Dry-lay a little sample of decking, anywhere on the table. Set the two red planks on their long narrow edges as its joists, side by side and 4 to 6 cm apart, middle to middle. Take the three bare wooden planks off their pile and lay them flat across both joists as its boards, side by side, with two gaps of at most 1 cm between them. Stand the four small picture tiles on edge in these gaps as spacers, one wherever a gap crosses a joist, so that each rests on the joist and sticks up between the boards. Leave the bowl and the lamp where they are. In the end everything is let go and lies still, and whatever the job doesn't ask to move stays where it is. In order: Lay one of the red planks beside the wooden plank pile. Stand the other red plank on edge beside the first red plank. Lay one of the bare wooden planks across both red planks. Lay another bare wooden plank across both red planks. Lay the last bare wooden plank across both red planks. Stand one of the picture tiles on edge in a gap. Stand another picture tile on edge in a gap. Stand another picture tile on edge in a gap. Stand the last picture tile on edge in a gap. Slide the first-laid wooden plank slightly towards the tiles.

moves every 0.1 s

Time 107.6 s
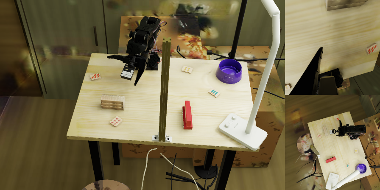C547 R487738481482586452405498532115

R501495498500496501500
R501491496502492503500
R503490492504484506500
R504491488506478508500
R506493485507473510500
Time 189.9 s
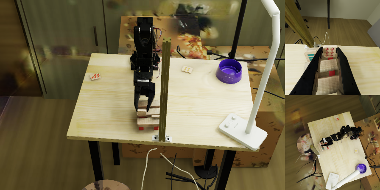C547 R497727441498514401400501502023

hold
R500502500
R498504500499501499500
R498506501
R498506501
R497506501
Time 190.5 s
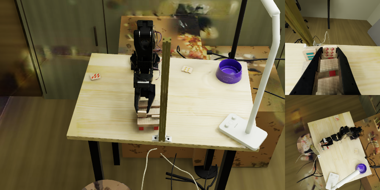C547 R497729441498513401400501502023

R497507500501501500500
R497506500
R497505501
R497503501500501500514
R498501500500501500511
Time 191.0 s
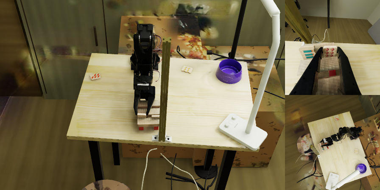C547 R497731441498514401400501502029

R498500500500501500508
R498500500
R498500500
R498500500
R498500500
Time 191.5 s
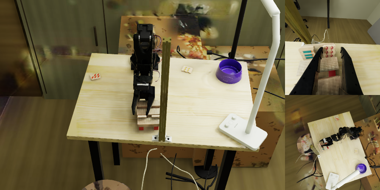C547 R497731441498513401400501502032

hold
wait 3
R502501501500499500500
R504501502501499499500
R503495503504499500500
R501488503506500500500
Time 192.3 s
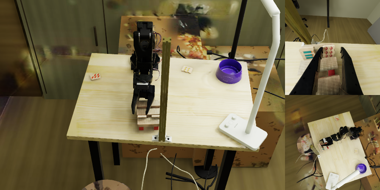C547 R497729442497516401400501503032

R504490503506499499500
R508496503507497498500
R516499505511494498500
R522498507512492498500
R528496509512489498500
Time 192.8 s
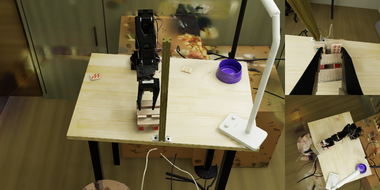C547 R502727443504532405400503496032

R532495510512487498500
R535495513513486499507
R536497517514485500507
R537497522515483501506
R537499525516482503500
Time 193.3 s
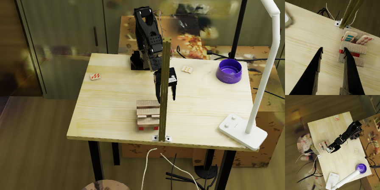C547 R519728452526558423404507473038

R536499529515481504500
R536500533516480505500
R533502538517479508500
R529504540517478510500
R524505543517478513500
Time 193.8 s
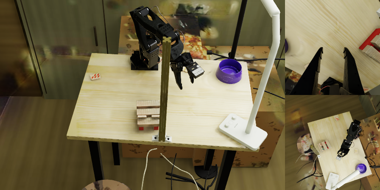C547 R537728472539583461421508440038

R520506546516478515500
R514507547515477516500
R509508548513477518500
R504510546512478521500
R499512545509478523500
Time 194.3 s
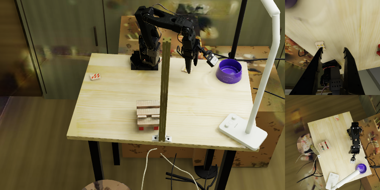C547 R542733497516599495448504415038

R495515538507481522500
R493517531504484521500
R495518519502491517500
R497517510501495512500
R497512504500498507500
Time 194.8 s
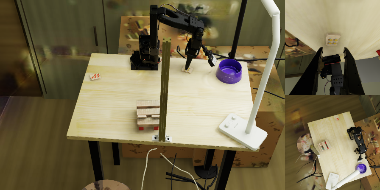C547 R539741507486599501465496406038

R497509502500499503500
R498505501
R498502501
R498501501
R498501501
R498501501
R498501501
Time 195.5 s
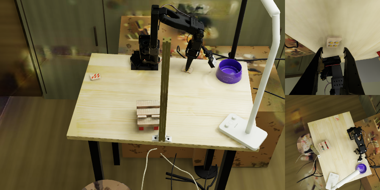C547 R539742508486599501465496406038

R498501501
hold
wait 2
R501503498500504500500
R502505495499508499500
R502506496499505498500
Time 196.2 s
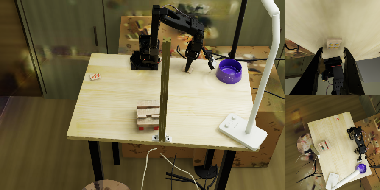C547 R540744507487599501461496408038

R500507498
R499506499
R499505499
R500502496500500499495
R499499494501500499495
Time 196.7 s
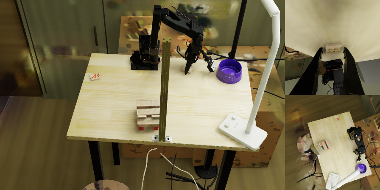C547 R539746507487599502460496408037

R500499495500500499489
R500500498500500499489
R500500499500500499489
R500500499500500500489
R500499499500500500489
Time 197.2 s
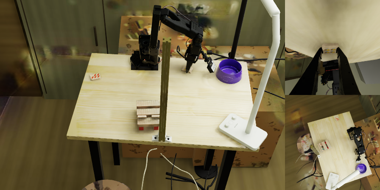C547 R539746506487599502460496408024

R501499499500500499489
R501500499500500499495
R500500499500500500495
R500497499500500500495
R501494499500500500505
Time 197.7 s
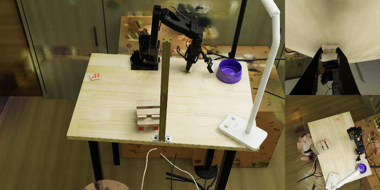C547 R539746506487599502460496408023

R502491500
R502488500
R504480495499503495500
R504473491499505491500
R505473480497510484500
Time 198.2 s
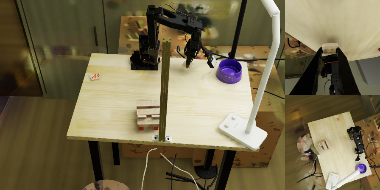C547 R539737503494600501455499411023

R504477471494515479500
R500481465491518477500
R496485462488519477500
R491488460486520477500
R487490461484520479500
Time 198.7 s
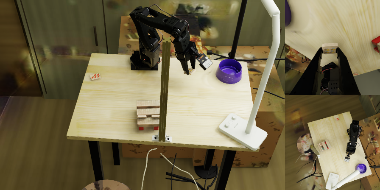C547 R538728484531592478429507430023

R483492462481519481500
R480493463480519484500
R476495466480519487500
R474496469479518489500
R472497473479517491500
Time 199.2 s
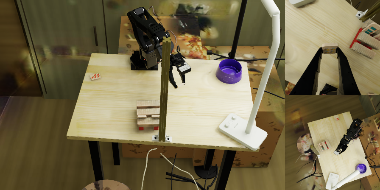C547 R526725465539566435412507454023

R470498475479518493500
R471500480482516496500
R472503484485514498500
R475503487486513499500
R477505491489511500500
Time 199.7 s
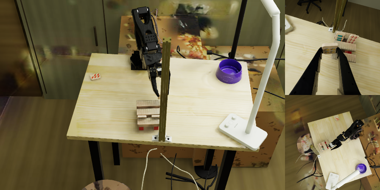C547 R512724455522536409403502477023

R480504493491510500500
R482505494493509500500
R485504495493507501500
R488504495494505501500
R492506497497504500500
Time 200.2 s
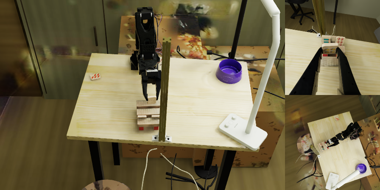C547 R505726452510523403401500489023

R495507499499502500500
R498504498
R500504498
R500502498
hold
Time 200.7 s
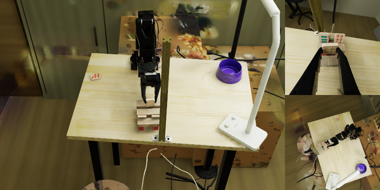C547 R504729452508523403400500491023

hold
hold
hold
hold
hold
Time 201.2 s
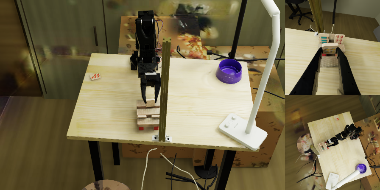C547 R504728451509522403400500491023

hold
R500503501
R500507501501500499500
R500508501
R502506501500499500500
R506505501500497500500
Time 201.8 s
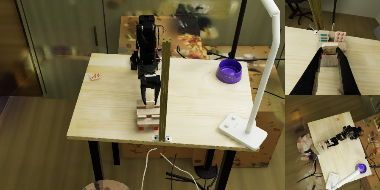C547 R504731451508522403400500491023

R509506501500496500500
R512504500499495500500
R512504501501494500500
R509503501500496500500
R506503500
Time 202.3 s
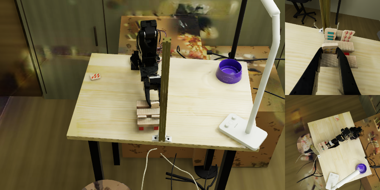C547 R508733452515521403401500485023

R504503500500498500514
R502501500500499500511
R502501500500499500508
hold
hold
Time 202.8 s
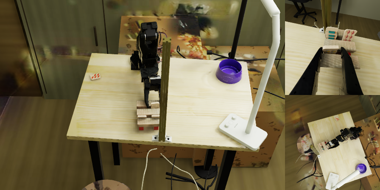C547 R508733452516521404401500484032

hold
hold
hold
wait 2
R500499501501500500506
R501499502501500500506
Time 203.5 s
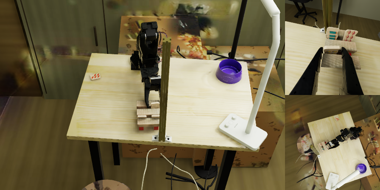C547 R508733452516521404401500483035

R501492502502499500505
R501487504505499500500
R499488505503500500500
R496494506503502500500
R494498507506503500500
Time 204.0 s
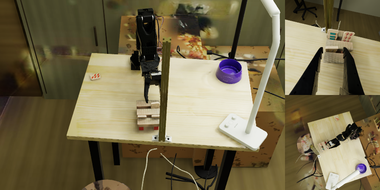C547 R508730454516530406401500483037

R492498507506504500500
R489497506506506500500
R487498506507507500500
R484495504507509500500
R481495503509510500500
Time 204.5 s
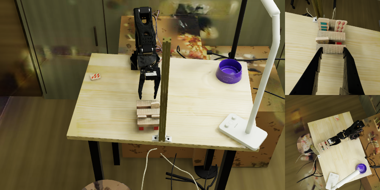C547 R502730457506546412400500493037

R474495504512515499500
R468498507517518498500
R462499509519522497500
R460499509519524496500
R460501513520524494500
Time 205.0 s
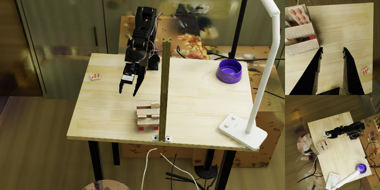C547 R485729461482573434404500527037

R460501516520525492500
R461502520519526490500
R463503522518525489500
R465505526518525487500
R467505529517525486500
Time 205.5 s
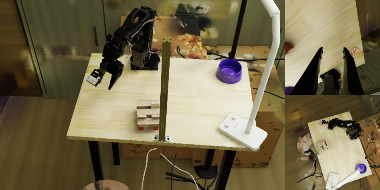C547 R467731470476592469421500562037

R471506531515525485500
R474506532514525484500
R479508534513524482500
R482509535512524481500
R487512531510520481500
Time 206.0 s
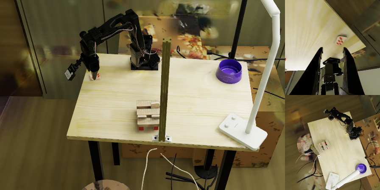C547 R454735488504600503456499590037

R491513526508517483500
R496512517506511486500
R498511510504507490500
R501510505503504494500
R501509503501502497500
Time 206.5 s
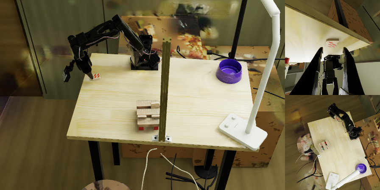C547 R452741494523597510468498595037

R501505501
R501502502
hold
hold
hold
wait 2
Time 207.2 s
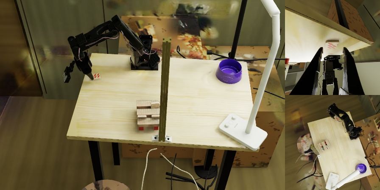C547 R452742495524596510468498595037

hold
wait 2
R501502499
R502505498501501500500
R502507498
R501507499
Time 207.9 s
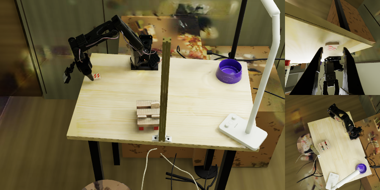C547 R452744495524597510470498595037

R502506500
R501506499
R500503502500499500495
R498500505499499500495
R499499503499499500489
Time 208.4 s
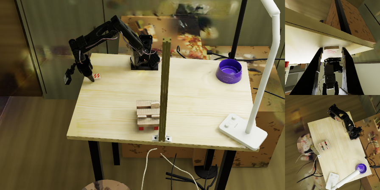C547 R452746496525596510470498595035

R499500501500500500489
R500500500500500500489
R500499499500499500489
R499499499500499500489
R499500500500499500489
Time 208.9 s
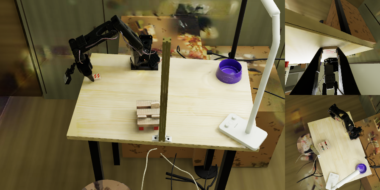C547 R452746496525596510470498595023

R500500500500500501495
R500500499500500501495
R499496499500500501495
R499494499500500500505
R499491500
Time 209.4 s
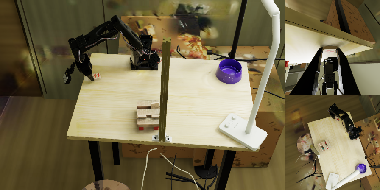C547 R452745496525596510470498595023

R499488500
R501481494498496505500
R503475488497493508500
R506477479494488514500
R507481472491484518500
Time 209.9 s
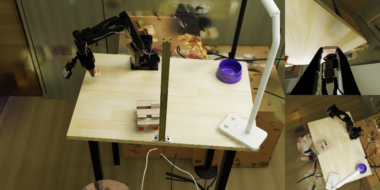C547 R454735490510599506459499591023

R510484468489481520500
R513486466487479521500
R518489467485479520500
R520491469484479519500
R523493470482479518500
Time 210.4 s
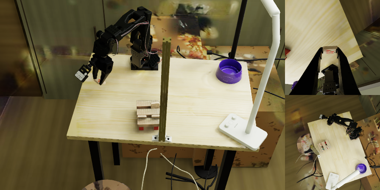C547 R461729473476594476429500571023

R525494471481479516500
R529495473480479515500
R530496475480479514500
R532497478479479512500
R533497480479480510500
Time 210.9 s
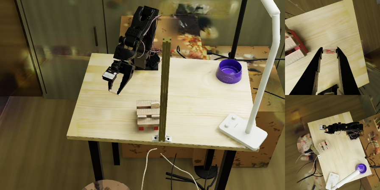C547 R476726459471569434408501540023

R533498484480481508500
R533499486480482507500
R530501490482484505500
R529504493485485503500
R524504495488488502500
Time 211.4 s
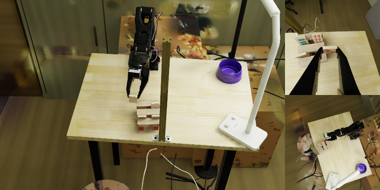C547 R491724453489537408401500512023

R519506498492490501500
R513506500495494501500
R508506501498496501500
R504503498498498501500
R502501497498499500500
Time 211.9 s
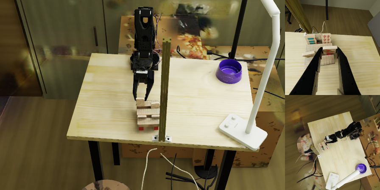C547 R496726452496529404400500504023

R501500498
hold
hold
hold
hold
hold
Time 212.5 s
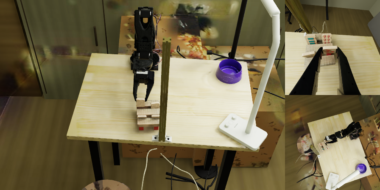C547 R496726452496529404400500504023

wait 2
R500504500500500499500
R499507501500501497500
R499508501
R499507501
R499506501
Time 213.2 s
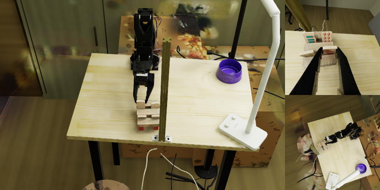C547 R496729452496528404400500504023

R500506501
R499506500
R499506500
R500504500500500499514
R500502500500500499511
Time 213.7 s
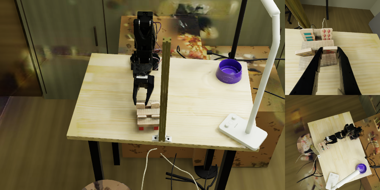C547 R496731452496528404400501504029

R499500500500501499508
hold
hold
hold
R501500501501499500500
R503499501
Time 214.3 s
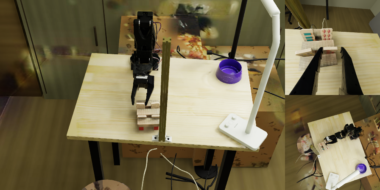C547 R496731451497528404400501504032

R502493503503499500500
R501488503505500500500
R502489503503499499500
R503493504502499499500
R505498507505498498507
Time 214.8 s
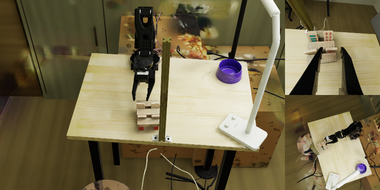C547 R497727453498535406400502503033

R507499509506498497507
R509499511507497497505
R510500513508496497500
R509501513507497497500
R509503513507497497500
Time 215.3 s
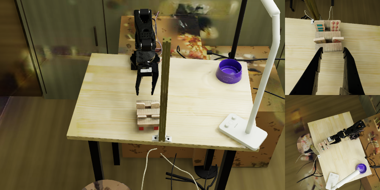C547 R502727459505549413400508498037

R507507511508498498500
R505509509507498498500
R503509505505499499500
R501508502
R500507501
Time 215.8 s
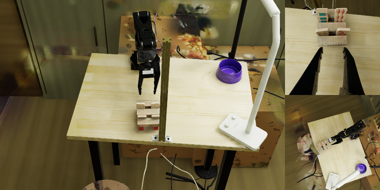C547 R503730462508555417401510497037

R500505501
R500503501
R500503502
R500502501
R501502501
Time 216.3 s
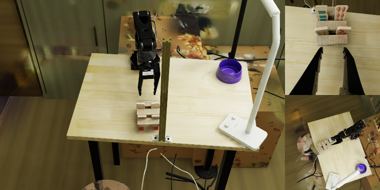C547 R503731462508556417401510497037

hold
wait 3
R500503499503499501500
R500507499507499503500
R500509499510499503500
R500509498510499503500
